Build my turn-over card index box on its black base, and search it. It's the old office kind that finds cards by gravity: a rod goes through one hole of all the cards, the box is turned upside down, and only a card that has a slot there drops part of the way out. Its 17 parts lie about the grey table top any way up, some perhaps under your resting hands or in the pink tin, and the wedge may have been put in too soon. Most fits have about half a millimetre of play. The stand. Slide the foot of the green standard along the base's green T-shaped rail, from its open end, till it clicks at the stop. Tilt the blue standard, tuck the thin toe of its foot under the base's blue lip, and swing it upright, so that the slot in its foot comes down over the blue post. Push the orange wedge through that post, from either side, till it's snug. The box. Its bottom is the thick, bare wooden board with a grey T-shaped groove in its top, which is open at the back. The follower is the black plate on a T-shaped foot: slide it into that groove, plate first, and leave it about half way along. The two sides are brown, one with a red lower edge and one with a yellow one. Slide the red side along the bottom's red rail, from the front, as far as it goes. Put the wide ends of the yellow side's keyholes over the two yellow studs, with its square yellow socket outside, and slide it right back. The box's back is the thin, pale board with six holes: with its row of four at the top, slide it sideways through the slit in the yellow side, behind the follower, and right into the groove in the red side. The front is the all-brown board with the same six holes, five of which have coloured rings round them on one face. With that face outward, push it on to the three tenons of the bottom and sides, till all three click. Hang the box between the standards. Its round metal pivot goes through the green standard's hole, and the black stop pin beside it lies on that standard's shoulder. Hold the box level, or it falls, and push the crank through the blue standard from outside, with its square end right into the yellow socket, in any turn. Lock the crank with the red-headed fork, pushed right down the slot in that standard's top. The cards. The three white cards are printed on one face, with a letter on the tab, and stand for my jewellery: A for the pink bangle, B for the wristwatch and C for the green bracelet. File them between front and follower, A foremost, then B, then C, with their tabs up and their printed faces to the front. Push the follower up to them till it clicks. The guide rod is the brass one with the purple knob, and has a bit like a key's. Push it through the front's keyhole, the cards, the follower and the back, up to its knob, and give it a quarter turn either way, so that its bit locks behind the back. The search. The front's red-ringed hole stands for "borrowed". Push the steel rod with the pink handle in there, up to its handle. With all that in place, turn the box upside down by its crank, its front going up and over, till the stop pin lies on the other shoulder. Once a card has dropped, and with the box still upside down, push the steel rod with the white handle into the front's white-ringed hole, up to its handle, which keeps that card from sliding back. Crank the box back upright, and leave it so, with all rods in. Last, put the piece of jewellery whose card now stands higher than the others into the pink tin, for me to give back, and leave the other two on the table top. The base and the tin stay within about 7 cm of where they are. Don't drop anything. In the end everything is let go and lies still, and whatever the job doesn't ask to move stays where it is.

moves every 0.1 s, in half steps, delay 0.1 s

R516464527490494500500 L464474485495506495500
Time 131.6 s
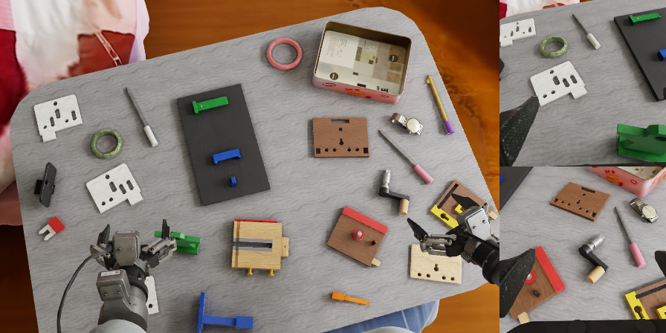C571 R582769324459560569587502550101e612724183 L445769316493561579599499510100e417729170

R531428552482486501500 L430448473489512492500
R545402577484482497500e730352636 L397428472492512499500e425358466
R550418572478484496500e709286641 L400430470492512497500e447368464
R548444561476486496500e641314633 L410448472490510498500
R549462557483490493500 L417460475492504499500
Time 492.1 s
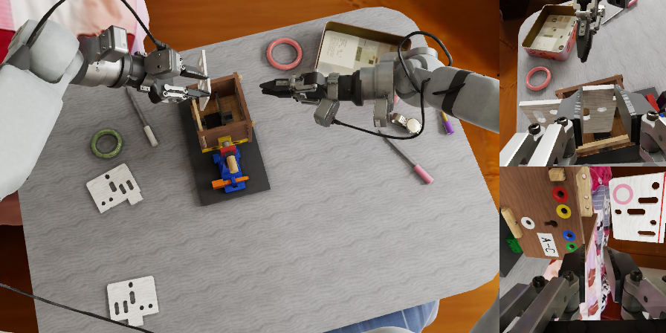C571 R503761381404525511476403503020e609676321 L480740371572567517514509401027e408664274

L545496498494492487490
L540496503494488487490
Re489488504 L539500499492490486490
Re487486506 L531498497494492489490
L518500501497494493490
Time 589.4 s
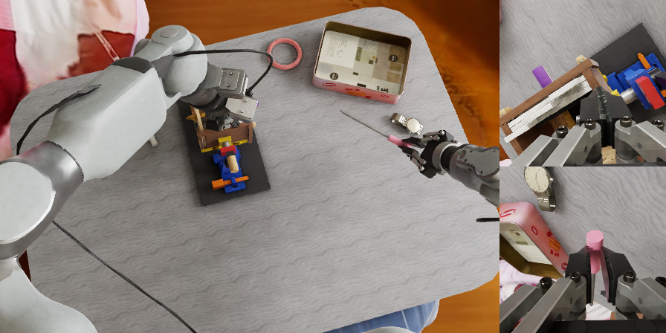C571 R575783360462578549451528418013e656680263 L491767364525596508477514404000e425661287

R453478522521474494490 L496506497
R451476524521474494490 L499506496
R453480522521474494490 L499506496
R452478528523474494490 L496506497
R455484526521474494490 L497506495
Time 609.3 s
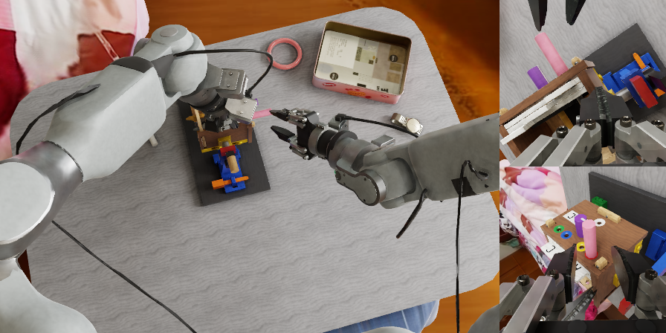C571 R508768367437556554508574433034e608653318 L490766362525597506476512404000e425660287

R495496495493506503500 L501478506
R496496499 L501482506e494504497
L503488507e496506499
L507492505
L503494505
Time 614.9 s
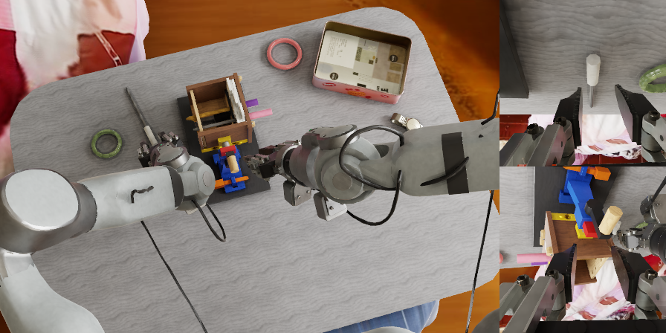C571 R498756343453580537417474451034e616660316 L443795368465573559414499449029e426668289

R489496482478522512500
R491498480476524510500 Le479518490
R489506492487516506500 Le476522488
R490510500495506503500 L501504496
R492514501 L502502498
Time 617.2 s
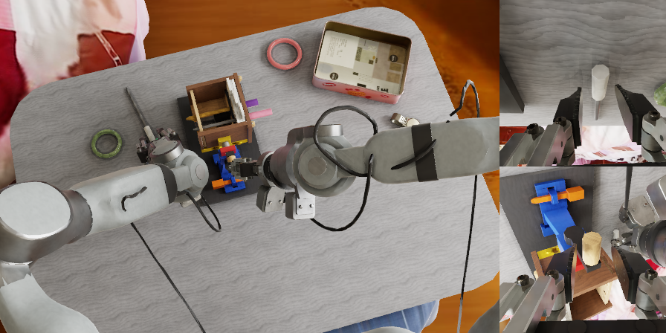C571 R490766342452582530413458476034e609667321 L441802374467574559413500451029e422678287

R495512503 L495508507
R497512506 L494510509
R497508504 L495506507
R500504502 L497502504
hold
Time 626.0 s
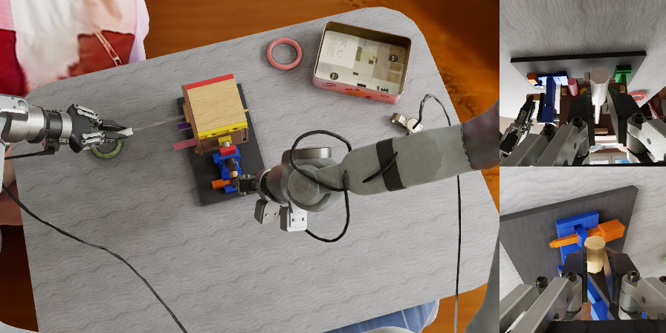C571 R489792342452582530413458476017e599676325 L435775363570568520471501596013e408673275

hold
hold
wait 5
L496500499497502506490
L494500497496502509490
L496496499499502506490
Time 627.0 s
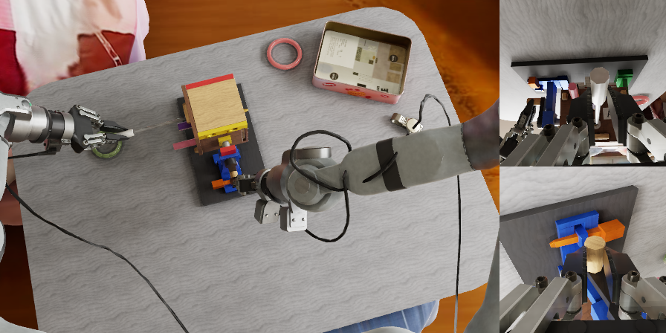C571 R489792342452582530413458476017e599676325 L435776363570569519471502596013e409674276

L500496500
hold
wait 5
L504500499
L510500502
L513498504
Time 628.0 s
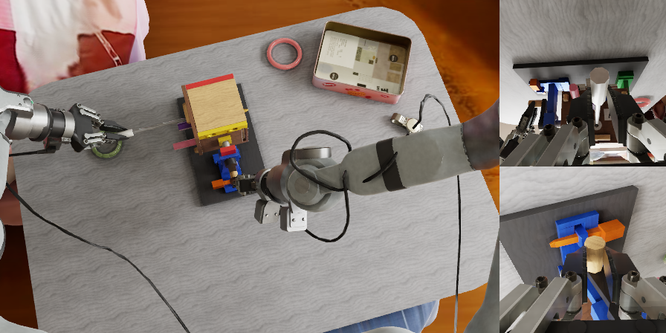C571 R489792342452582530413458476017e599676325 L435776362568571518472502596013e409672276

L515498505
L515498505
L520500503
L524498504
L517498505
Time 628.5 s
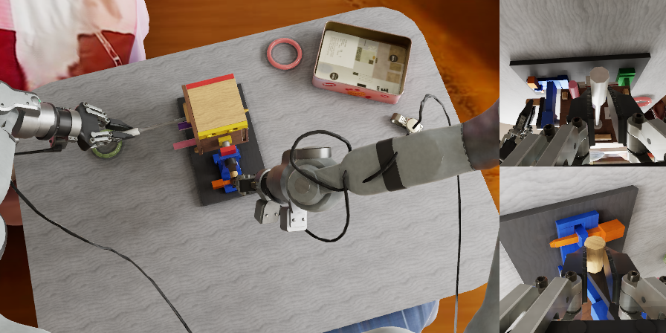C571 R489792342452582530413458476017e599676325 L439776363568571518472501596013e410671277

L513498504
L513498504
L515498505
L513498504
L508498501
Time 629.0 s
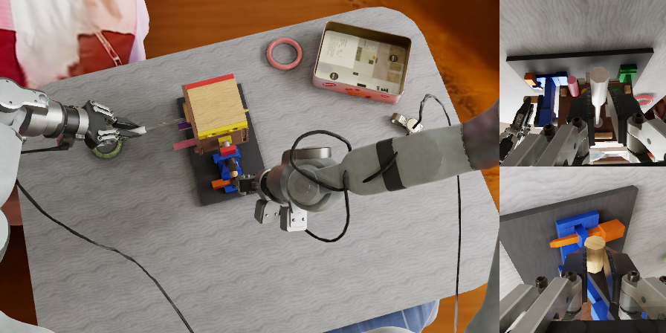C571 R489792342452582530413458476017e599676325 L442776364568571518472502596013e410670277

L504498501
hold
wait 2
L506500503500500500504
L511498504
L511498504
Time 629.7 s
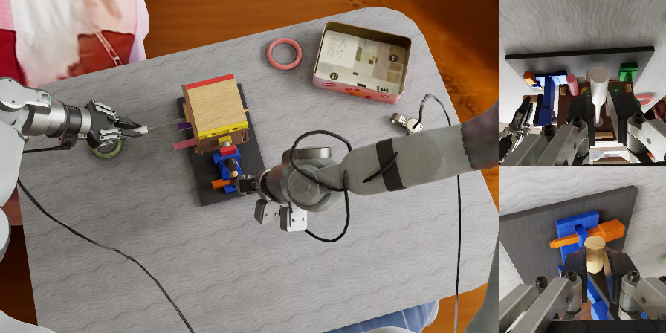C571 R489792342452582530413458476017e599676325 L443776364568571518472502596013e411670278

L511498504500502502500
L513498504
L509498504
hold
hold
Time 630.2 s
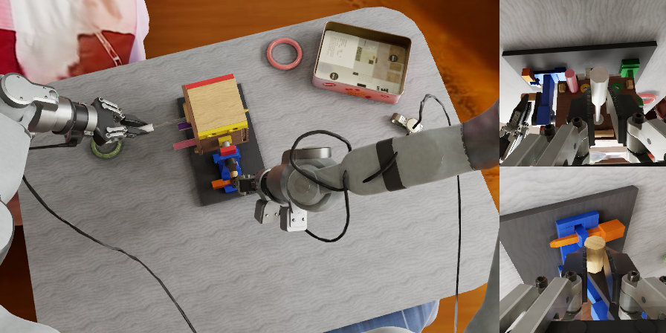C571 R489792342452582530413458476017e599676325 L445775365567572518473502596013e412669279

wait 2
L513500504
L525500507
L533500508
L531500508
L531500508
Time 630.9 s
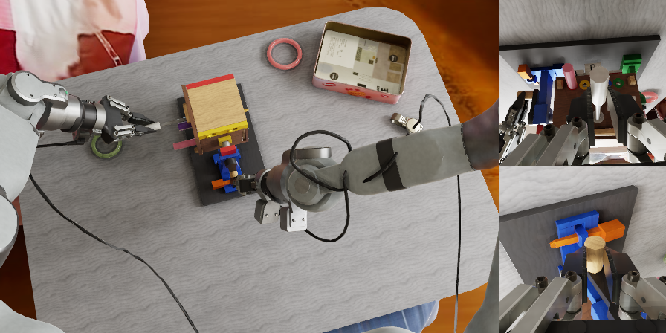C571 R489792342452582530413458476017e599676325 L450775366567572518473501596013e413668280

L525498507
L521498506
L514500502
L514500502
L514500502
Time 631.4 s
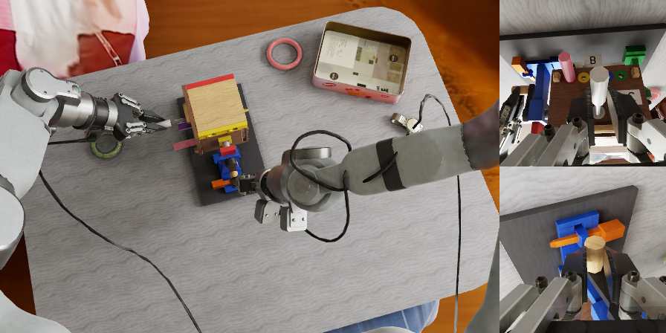C571 R489792342452582530413458476017e599676325 L454775368567572518473501596013e415668281

L517498505
L517498505
L512500502
L506500501
hold
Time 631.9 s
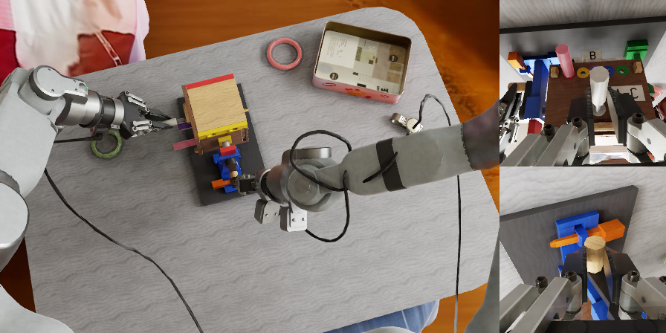C571 R489792342452582530413458476017e599676325 L457775368567572518473501596013e416667282

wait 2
L508500501
L511500504
L513500504500500502500
L513500504
L512498502
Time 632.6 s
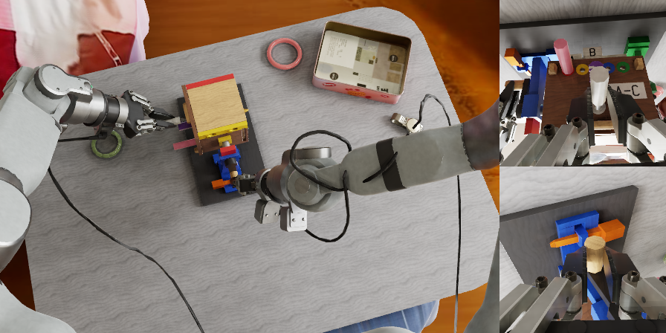C571 R489792342452582530413458476017e599676325 L459775369567572518473502596013e416667282

L510500502
L506500501
hold
hold
hold
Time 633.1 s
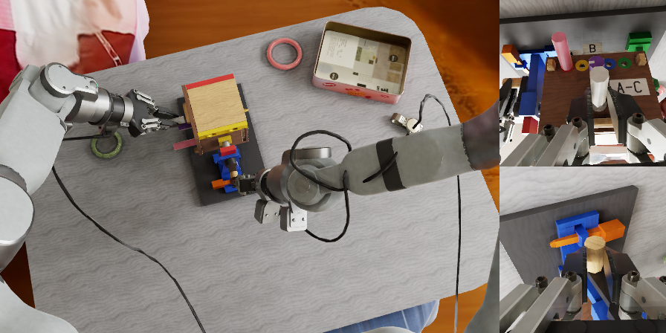C571 R489792342452582530413458476017e599676325 L461775370567573518473501596013e417666283

L506500501
L511500504
L509500504
L510500502
L510500502
L514500502
L511500504
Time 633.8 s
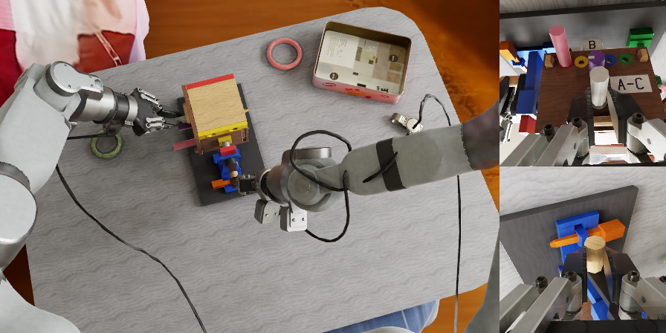C571 R489792342452582530413458476017e599676325 L463775370566573518473501596013e418666283

L508500501
L506500501
L506500501
L506500501
L506500501
L506500501
L506500501
L506500501
L506500501
L506500501
L506500501
L506500501
L506500501
L502500500500500500514
L500500498500500500512
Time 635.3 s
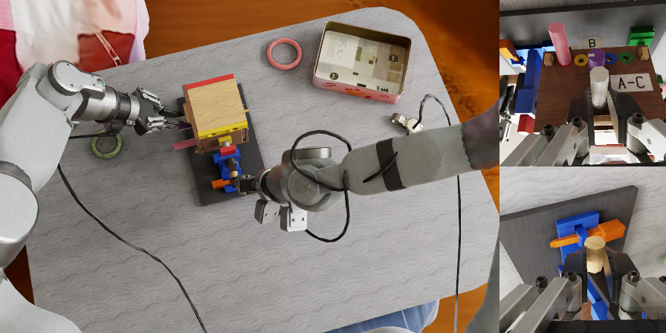C571 R489792342452582530413458476017e599676325 L464775370566573518473501596013e418666284

L496502497500500500509
L492500501
L472478497
L453458492
L456462496
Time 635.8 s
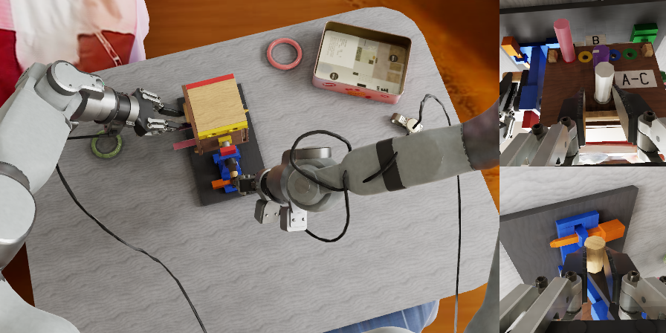C571 R489792342452582530413458476017e599676325 L463773369567572517473502596024e417665283

L451474489
L441480479
L434482484
R490498498 L433484488
R480498497 L427488485
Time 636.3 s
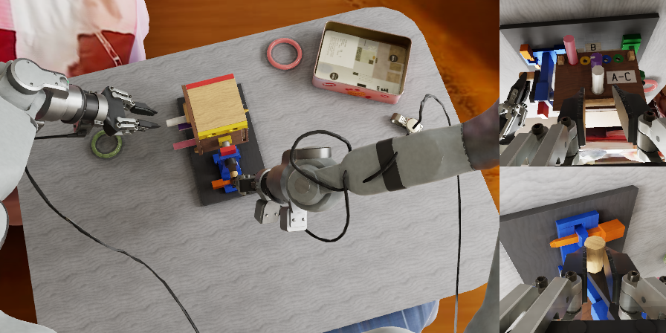C571 R489792342452582530412458476017e598676325 L451766366567572517474502596024e412661278

R476496496 L424492484
R472492495 L453498492
R469488492e470490509 L480502497e504496503
R465482492e470488507 L493504495e505496505
R467476492 L491502496
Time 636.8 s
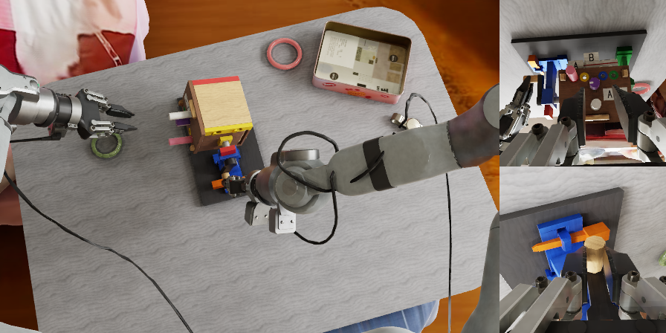C571 R484791341453583530412459477017e593675327 L441764364567572518473501596024e410662276

R468470494 L492500499
R468466494 L494500499
R474462497 L494500499
R480462498 L492500499
R486462500 L494500499
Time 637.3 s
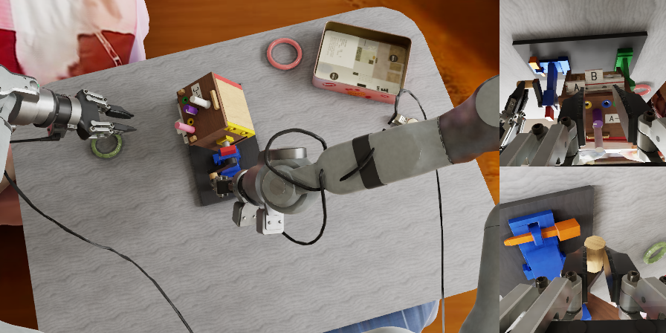C571 R479785339453583530412458477017e590672328 L441765364567573517473501596024e410661276

R492462501 L496500499
R497462504 L496500499
R501464504 L496500499
R507466505 L496500499
R511466506 L496500499
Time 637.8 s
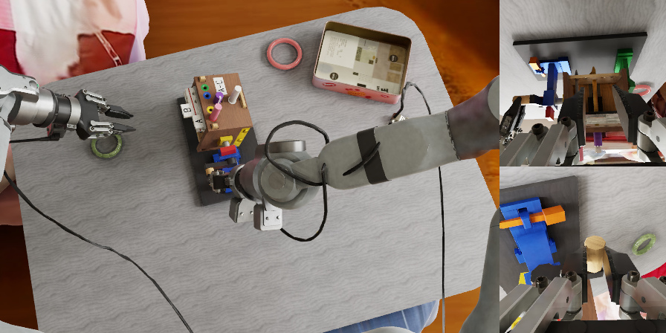C571 R478777339452583530412458476017e592668327 L440764364566573517473501596024e410661276

R515470507
R519472507
R521476508
R523478510
R515486507
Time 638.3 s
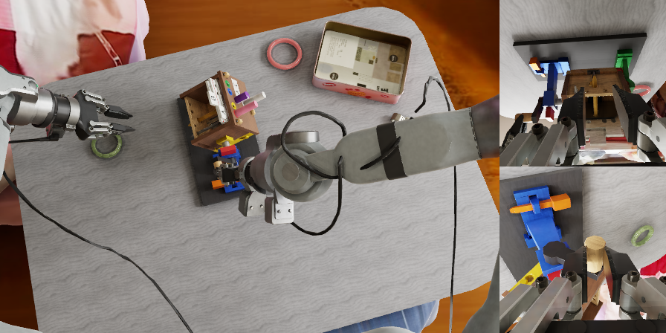C571 R482770341452583530412458476017e598664325 L440764364566573518473501596024e410661276

R511492506
R511492506
R511492506
R511494506
R506496503
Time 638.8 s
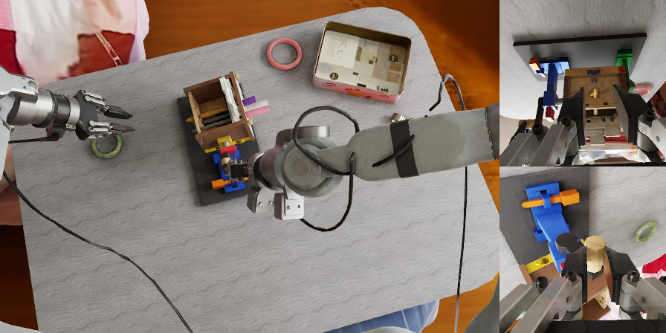C571 R486769342452583530412458477017e601663323 L440764364566573518473501596024e410661276

R505496505
R507496505
R507496505
R507496505
R509496506
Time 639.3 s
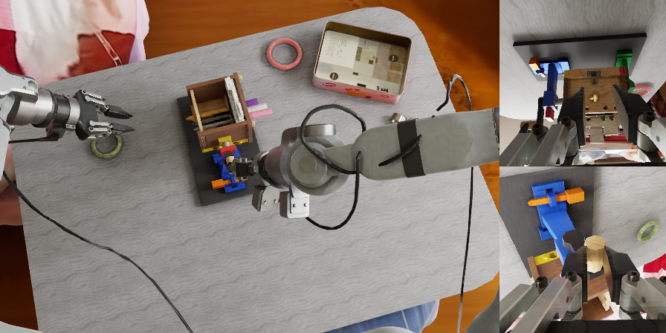C571 R488769342452583530412458476017e603663322 L440764364566573518473501596024e410661276

R508496503
R502498502
hold
hold
hold
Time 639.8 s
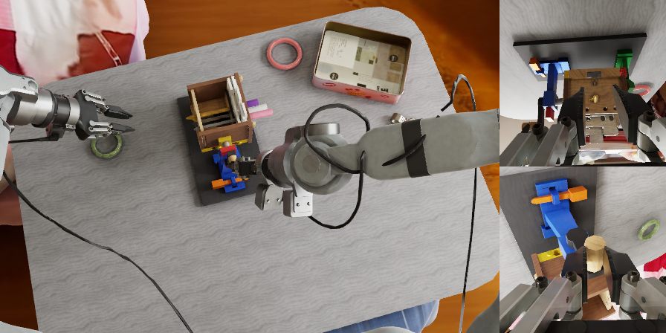C571 R489768343452583530412458476017e605662322 L440764364566573518473501596024e410661276

hold
R500500500500500500514
R500500498498500500512
R501502496498500500509
R498504489
R514478480
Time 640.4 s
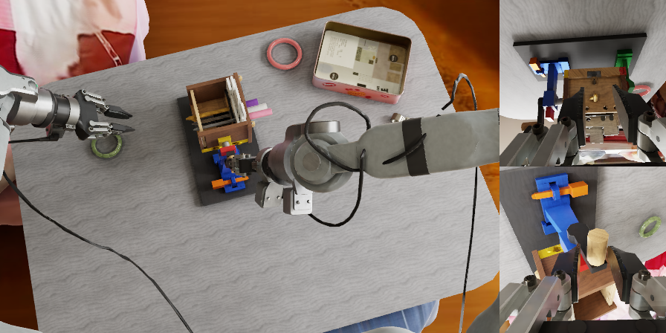C571 R489768344452582531412458477028e605662322 L440764364566573518473501596024e410661276

R528454470
R517464475
R500490480
R499504484
R499506486
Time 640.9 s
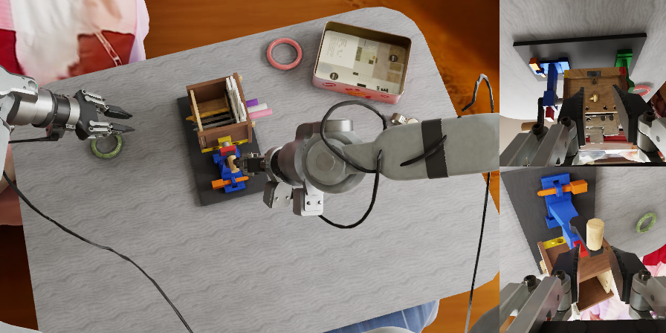C571 R493761342452582531412458477028e610659319 L440764364566573518473501596024e410661276

R499506486
R499506486
R499504486
R499504486
R500504490
R500504490
R500504490
R499504492
R499504492
R499504492
R499504492
R499504492
R499502494
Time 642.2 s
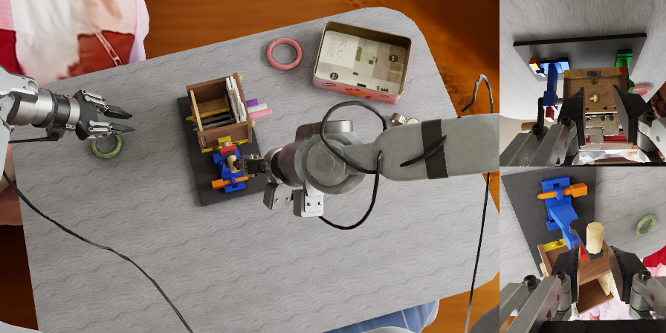C571 R493762342452582531412458477028e610659319 L440764364566573518473501596024e410661276

R499502494
R499500496
hold
hold
hold
R529502509501492496525
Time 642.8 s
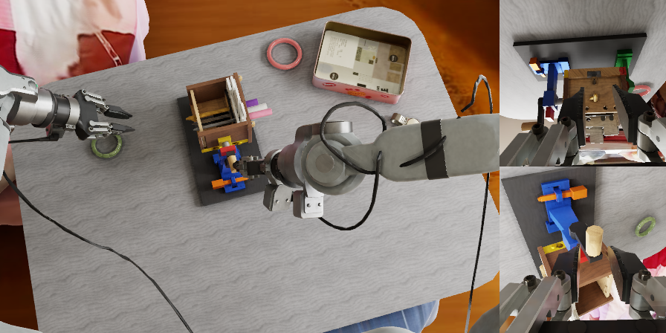C571 R493762341452583530412458477028e611659318 L440764364566573518473501596024e410661276

R555502520503486492525
R571502533505488493517
R547500523503492496500
R549502523501492494500
R558504527503486492500
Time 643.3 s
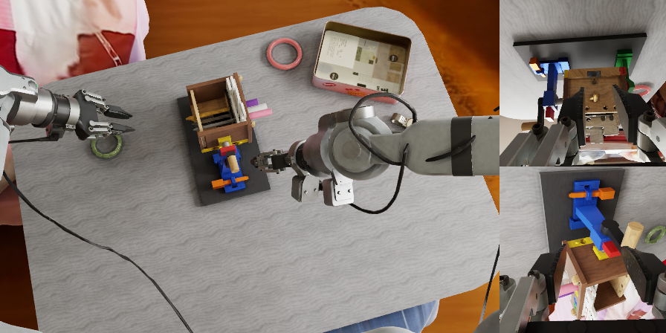C571 R505763344453585526414463466052e619658313 L440764364566573518473501596024e410661276

R571506537505488493500
R546504524503494494500
R547506523503492494500
R559510525503486492500
R573514533503488492500
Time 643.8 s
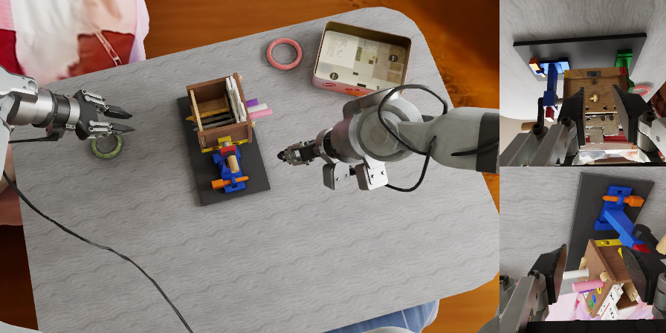C571 R518765349456587522417469454052e627658307 L440764364566573518473501596024e410661276

R546506524503494496500
R547508523503494494500
R557512524503486492500
R572516531503488492500
R549510523503494494500e508484487
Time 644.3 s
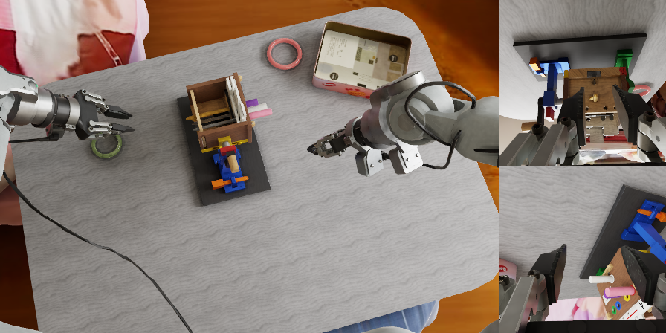C571 R531768353458589520420475445052e633660302 L440764364566573518473501596024e410661276

R547510521503492494500e501478492
R558514527505486493500
R573520533504488491500
R549514521501492494500e499480496
R547512523503492494500e492472499
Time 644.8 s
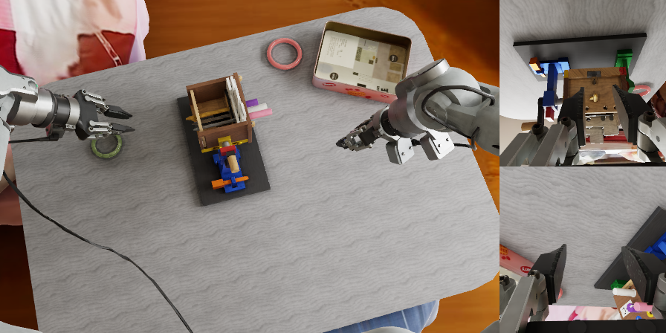C571 R546772359462591517426481435052e635658298 L440764364566573518473501596024e410661276

R563516525503486492500
R574522529504488491500
R551514523503494494500e489476502
R545514520503492494500e480468509
R561516525504486491500
